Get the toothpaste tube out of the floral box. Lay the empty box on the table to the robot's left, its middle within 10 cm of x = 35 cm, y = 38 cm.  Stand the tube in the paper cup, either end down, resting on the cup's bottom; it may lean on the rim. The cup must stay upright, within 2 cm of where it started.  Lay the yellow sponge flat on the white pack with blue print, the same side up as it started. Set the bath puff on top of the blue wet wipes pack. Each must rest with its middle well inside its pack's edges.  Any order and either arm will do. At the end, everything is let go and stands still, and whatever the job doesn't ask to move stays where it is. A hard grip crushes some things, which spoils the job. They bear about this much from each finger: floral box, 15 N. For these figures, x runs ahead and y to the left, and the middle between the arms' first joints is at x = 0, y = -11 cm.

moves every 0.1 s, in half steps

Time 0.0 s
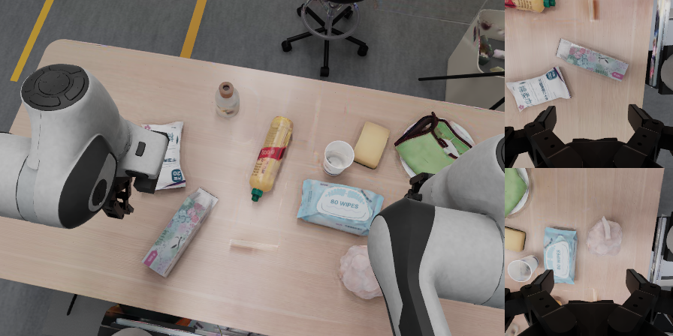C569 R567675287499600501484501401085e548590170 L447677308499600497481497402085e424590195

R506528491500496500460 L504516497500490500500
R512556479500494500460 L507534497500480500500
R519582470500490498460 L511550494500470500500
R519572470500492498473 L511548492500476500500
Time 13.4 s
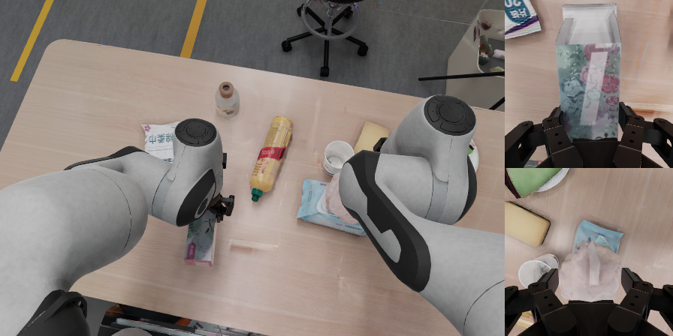C569 R567704317500600502505502400080e556583214 L473733306494597477600504493058e440585250

R522494555496454499511 L539494489450492493500
R529522566494448499500 L533490492448494493500
R532552575492446499500 L529498501460496491500
R534572585492446499500 L528508507473496489500
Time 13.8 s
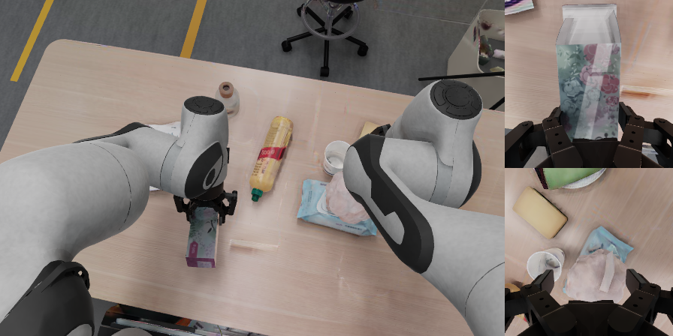C569 R570703324500600503531503405085e556583219 L474730304493591459600506495058e440587255

R528564572492464499500 L528516507483498487500
R526570576494464499500 L525518503488498488500
R527570578496460499500 L525514502488498488500
R525554567496468499500 L525512503490498488500
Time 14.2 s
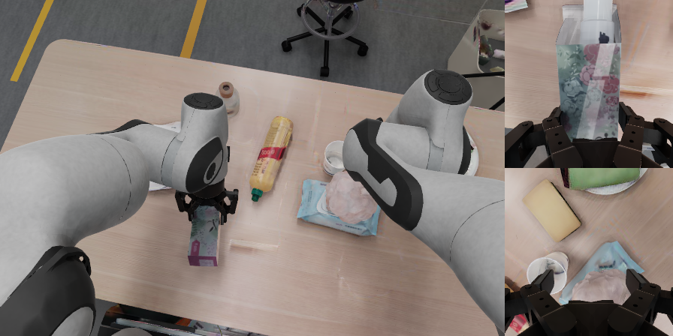C569 R572712332500600501550501413085e557587232 L475731304495590456600504496058e439588258

R525560571496466499500 L519512484490500492500
R526566574498460498500 L511512463493500493500
R522558565498466500500 L507508460
R521566569498464500500 L502504445
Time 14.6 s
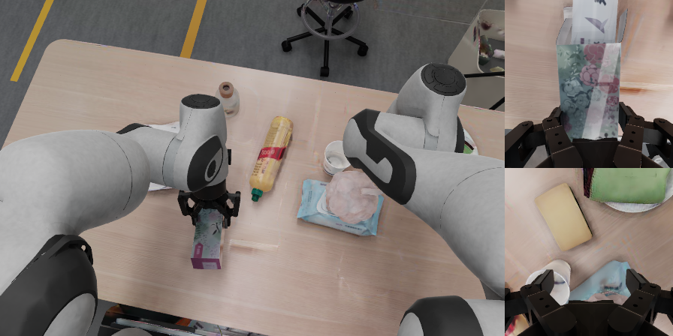C569 R575719339500600501565501424085e559591241 L477732302499588452600499497058e439589260

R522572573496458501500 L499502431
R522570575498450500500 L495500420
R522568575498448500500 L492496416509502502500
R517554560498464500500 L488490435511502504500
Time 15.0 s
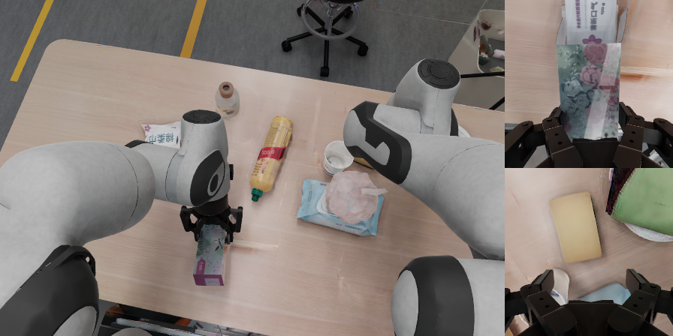C569 R578726346500600501581501442085e560596250 L479734292500586448600498497058e440588258

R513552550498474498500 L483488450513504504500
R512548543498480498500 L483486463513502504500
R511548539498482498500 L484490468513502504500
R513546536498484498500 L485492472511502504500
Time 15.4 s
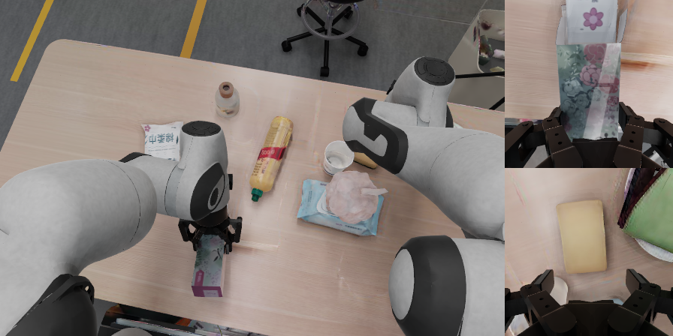C569 R578731350499600500587501450085e562600255 L478733287500586449600499497058e441586253

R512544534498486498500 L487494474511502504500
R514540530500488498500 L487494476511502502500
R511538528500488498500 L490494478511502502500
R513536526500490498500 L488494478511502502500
